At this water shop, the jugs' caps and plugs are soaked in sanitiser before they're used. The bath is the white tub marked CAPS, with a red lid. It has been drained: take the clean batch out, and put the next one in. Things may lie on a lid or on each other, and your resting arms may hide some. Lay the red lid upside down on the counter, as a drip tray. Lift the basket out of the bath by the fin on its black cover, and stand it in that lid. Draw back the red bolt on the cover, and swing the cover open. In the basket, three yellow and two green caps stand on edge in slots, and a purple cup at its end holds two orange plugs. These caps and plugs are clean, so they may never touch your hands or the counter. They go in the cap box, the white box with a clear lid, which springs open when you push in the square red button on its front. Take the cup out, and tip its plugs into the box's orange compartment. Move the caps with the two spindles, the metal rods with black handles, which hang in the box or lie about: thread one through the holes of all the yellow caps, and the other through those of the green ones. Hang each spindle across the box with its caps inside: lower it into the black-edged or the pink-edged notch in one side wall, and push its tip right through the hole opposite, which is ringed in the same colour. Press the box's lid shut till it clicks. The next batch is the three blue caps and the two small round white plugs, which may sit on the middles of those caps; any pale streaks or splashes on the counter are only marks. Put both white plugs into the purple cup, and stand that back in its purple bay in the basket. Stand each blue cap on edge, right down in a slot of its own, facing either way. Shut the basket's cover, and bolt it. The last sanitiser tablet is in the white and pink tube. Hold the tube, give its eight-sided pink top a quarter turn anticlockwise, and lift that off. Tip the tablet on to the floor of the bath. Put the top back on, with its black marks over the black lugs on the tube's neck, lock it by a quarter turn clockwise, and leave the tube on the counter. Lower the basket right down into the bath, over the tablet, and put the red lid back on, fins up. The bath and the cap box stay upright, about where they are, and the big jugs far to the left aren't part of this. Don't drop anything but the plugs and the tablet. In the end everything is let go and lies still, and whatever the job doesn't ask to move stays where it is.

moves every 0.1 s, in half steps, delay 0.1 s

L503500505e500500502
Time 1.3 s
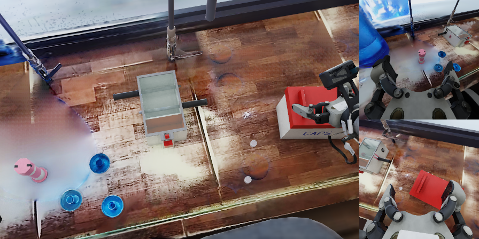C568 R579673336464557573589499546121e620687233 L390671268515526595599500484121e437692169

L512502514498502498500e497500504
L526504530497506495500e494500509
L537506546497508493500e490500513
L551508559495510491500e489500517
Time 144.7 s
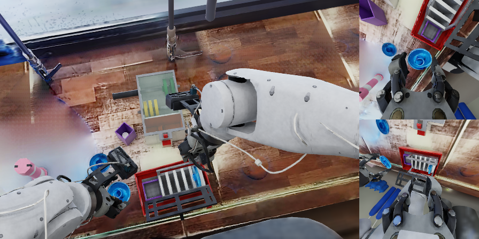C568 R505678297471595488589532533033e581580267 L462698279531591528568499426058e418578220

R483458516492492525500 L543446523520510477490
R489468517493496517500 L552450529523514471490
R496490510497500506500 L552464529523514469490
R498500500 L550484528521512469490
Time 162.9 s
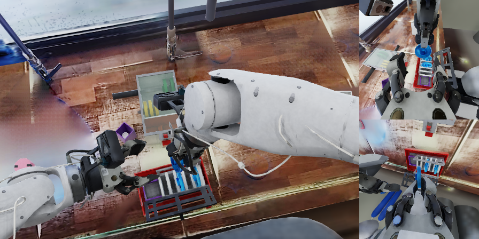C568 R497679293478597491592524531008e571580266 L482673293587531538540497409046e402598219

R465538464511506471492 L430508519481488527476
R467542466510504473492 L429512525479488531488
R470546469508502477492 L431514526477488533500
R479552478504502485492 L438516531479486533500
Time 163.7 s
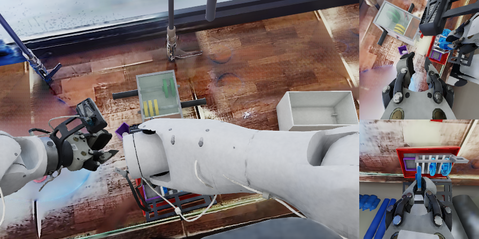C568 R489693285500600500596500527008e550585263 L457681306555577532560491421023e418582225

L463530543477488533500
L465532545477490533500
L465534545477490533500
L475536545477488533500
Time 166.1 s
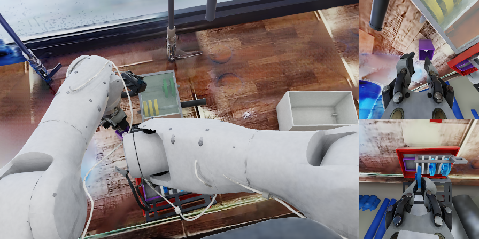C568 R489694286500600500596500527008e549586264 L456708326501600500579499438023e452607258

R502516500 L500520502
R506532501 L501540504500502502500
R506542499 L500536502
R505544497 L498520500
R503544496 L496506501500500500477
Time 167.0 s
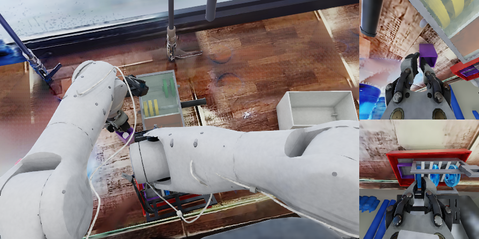C568 R490706286501600500596499527009e547592268 L456713327500600500578500438002e453610259

R498502500498500502513
R500502500500500500510
hold
hold
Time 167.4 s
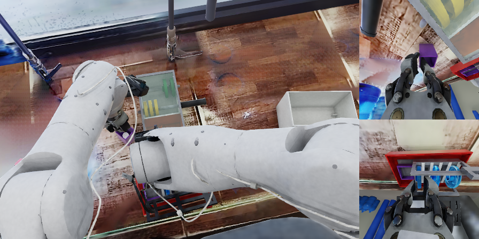C568 R490707286500600500596500527020e548592268 L456713327500600500578500438002e453610259

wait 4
R498478500
R498460500
R504438501500498502520
R514428504500500502520
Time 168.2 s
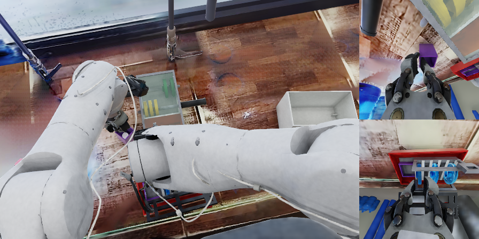C568 R491698285500600500596500527032e550588267 L456713327500600500578500438002e453610259

R509450506500500500513
R531474511502502500500
R555484513
R572482519504504503500
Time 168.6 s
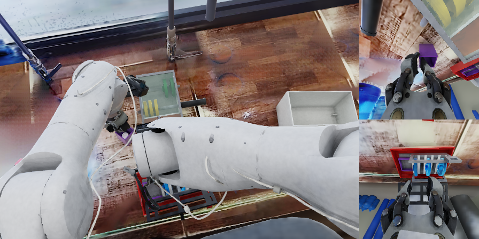C568 R496693287500600501596499527039e556583264 L456713327500600500578500438002e453610259

R574484520504504503500e548462479
R574484518504504501500e544464477
R576484520506504499500
R572484519
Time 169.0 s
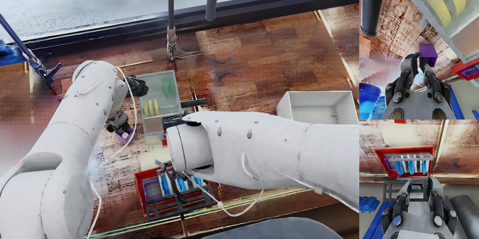C568 R511690290500600504597499525039e566577261 L456713327500600500578500438002e453610259

R572484519504504503500
R566486517
R557488513
R547490509502502500500
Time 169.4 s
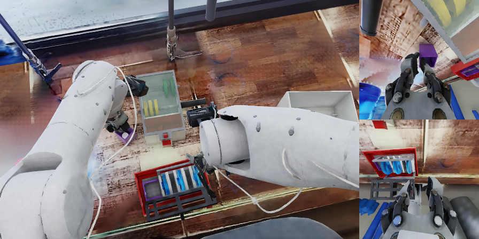C568 R524688294499600507597500524039e575574259 L456713327500600500578500438002e453610259

R528494504
R522496503
R521496505
R523494506500502502500
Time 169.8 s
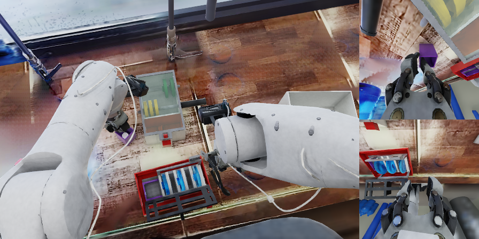C568 R529687295499600508597500523039e580573258 L456713327500600500578500438002e453610259

R520496503
R516498501
R514498500500502500500
R512496500
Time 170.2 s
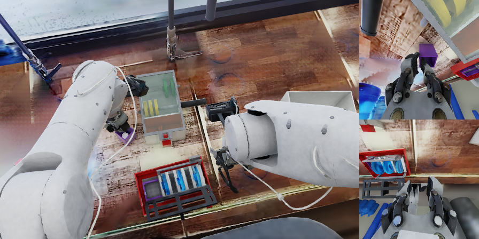C568 R531686296498600508597500522039e582572257 L456713327500600500578500438002e453610259

R514496502
R514498502
R508500499
R504500499
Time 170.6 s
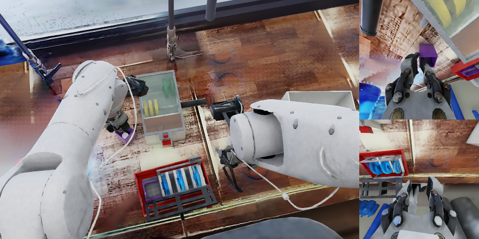C568 R533686297498600508598500522039e583572256 L456713327500600500578500438002e453610259

hold
hold
hold
hold
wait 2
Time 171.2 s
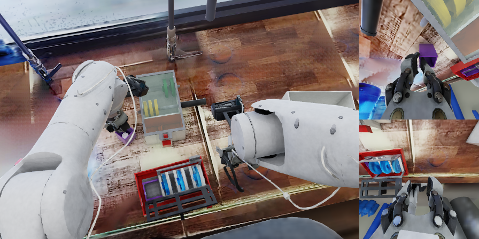C568 R534686296498600508598500522039e584572256 L455713326500600499578500438002e453608258

L500474500
L500448500
L505420497500496498499
L507408491501492496499
L517402472503480496499
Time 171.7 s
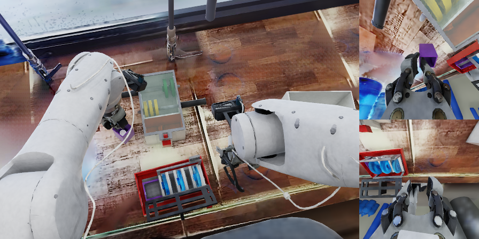C568 R534686296498600508598500522039e584572256 L456700325500600499580499440002e453600255

L526402453503470496499
L532414438501466494499
L530424436503464494499
L531448434503464494499
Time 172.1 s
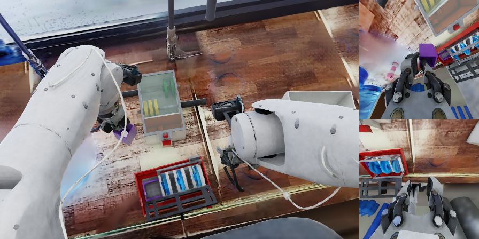C568 R534686296498600508598500522039e584572256 L461682313503600501594498465002e452582244

L532466436503466494499e489442444
L531486434503466496499e485454451
L535492435503464494499
L535502435501466494499
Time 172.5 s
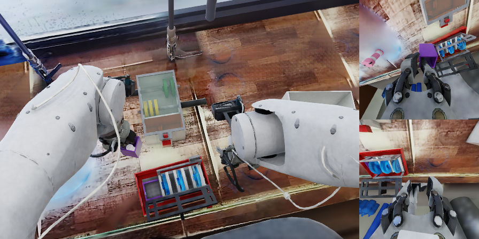C568 R534686296498600508598500522039e584572256 L466680302504600504599496488002e451573235

L530506436503466496499
L530516438503468496499
L530520438503468496499
L525530443503472496499
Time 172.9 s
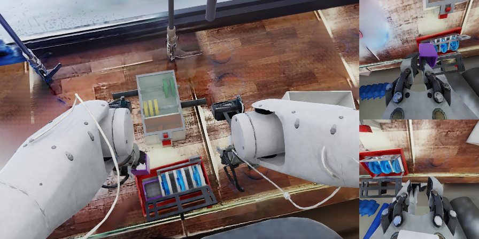C568 R534686296498600508598500522039e584572256 L472683290505600507599494513002e450568229

L524534449503476496499
L516542462505482495499
L510542475505490495499e480512511
L507536481503494496499
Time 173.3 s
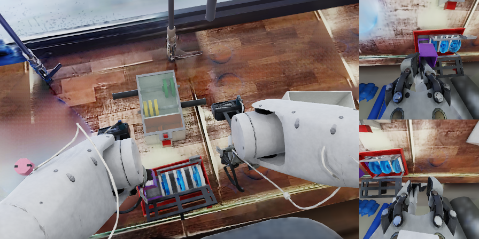C568 R534686296498600508598500522039e584572256 L475692282506599512596491526002e449568229

L508530489
L505526495503500496499
L503524496
L499520494
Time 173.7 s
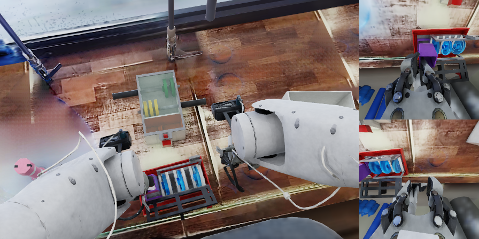C568 R534686296498600508598500522039e584572256 L475696281508599513596489526002e447570231

L501516496
L500514498502500498499
L500514498
L501514496
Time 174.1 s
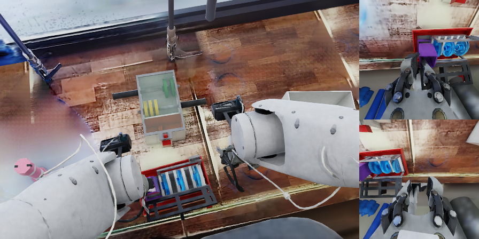C568 R534686296498600508598500522039e584572256 L475699281508599515596488526002e447571232

L500510498
L500506498
hold
Le490502500
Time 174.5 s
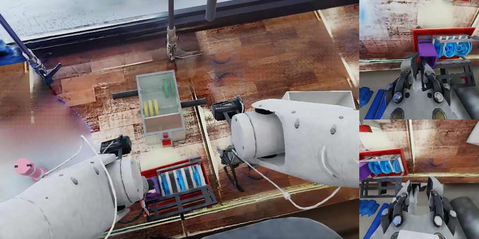C568 R534686296498600508598500522039e584572256 L475700281508599514596488526002e446572233

Le490502500
hold
hold
hold
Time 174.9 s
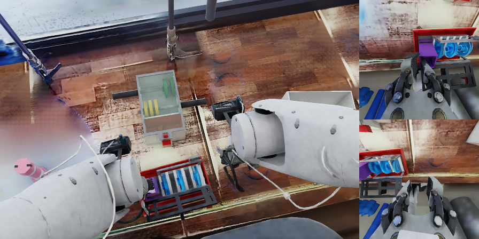C568 R534686296498600508598500522039e584572256 L475700281508599514596488526002e446572234

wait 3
L504506503504500501499
L508512503
L508516499
L504516499
L499510496
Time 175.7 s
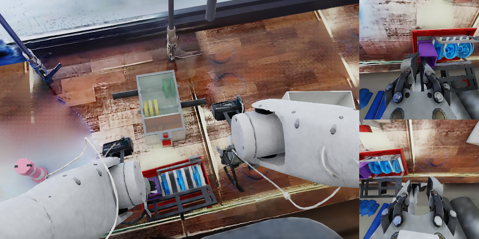C568 R534686296498600508598500522039e584572256 L476703281508598516596488526002e446573235

L493504491
L497504495491500507499
L501504506484500512499
L504504511487500508499
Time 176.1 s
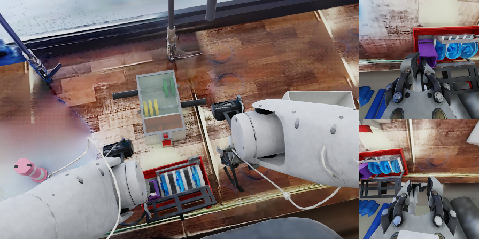C568 R534686296498600508598500522039e584572256 L476704280504600509596494526002e449575237

L506506511489500506499
L505508509487500508499
L507506509491500507499
L505506509
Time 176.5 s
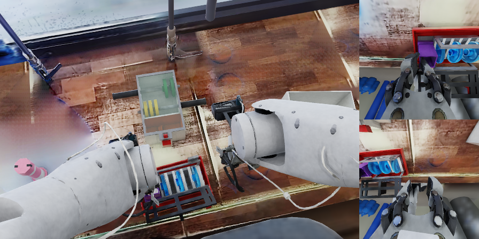C568 R534686296498600508598500522039e584572256 L476705282499600502596500527002e452576240

L503506505
L502504502
hold
hold
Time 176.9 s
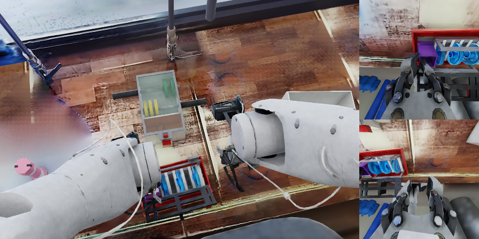C568 R534686296498600508598500522039e584572256 L477706282499600502596501527003e453577241

hold
L502500502500500500516
L502500502500500500516
L500500500500500500512
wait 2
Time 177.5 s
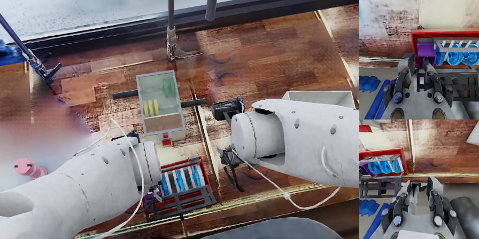C568 R534686296498600508598500522039e584572256 L477706282499600502596501527016e454577241

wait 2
L500484498
L500466500
L498452502502508498522
L494450501504516499522
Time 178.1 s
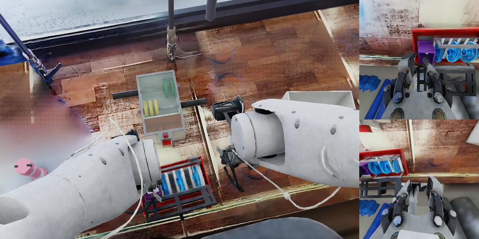C568 R534686296498600508598500522039e584572256 L477700282499600502597500525024e453575238

L490466500508526501514
L488484500512534502500
L486492496510536502500
L484492497510536502500
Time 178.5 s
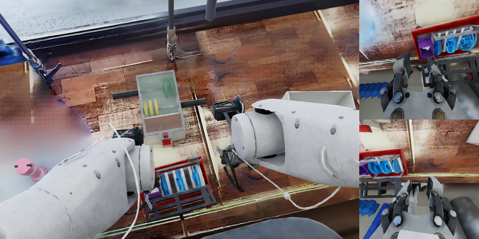C568 R534686296498600508598500522039e584572256 L475696282500600510600500498038e451570233

L484492499512536502500e478490482
L482494497512536502500e477492482
L484494497510536500500
L484492497510536500500
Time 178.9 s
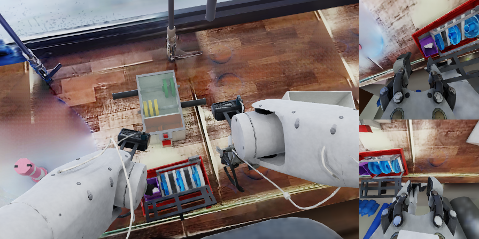C568 R534686296498600508598500522039e584572256 L472695282504598517596501471038e448568229

L484492499510536502500
L484492497510536502500
L484492499512536502500
L482494497512534502500
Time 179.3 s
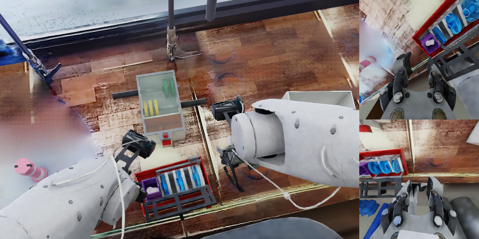C568 R534686296498600508598500522039e584572256 L470693282508597523584506446038e446566226

L482494497510534500500
L484494497510536500500
L484494497514534498500
L487494494517532497500
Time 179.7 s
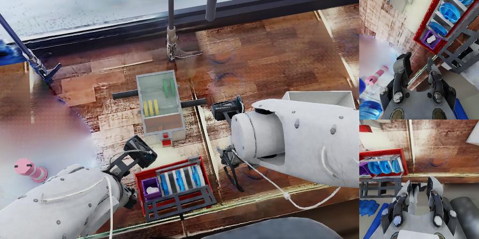C568 R534686296498600508598500522039e584572256 L467692281516594529567511427038e442566222

L487494490518528491500
L491496491518528489500
L492498489519526485500
L492498487521524483500e441516478
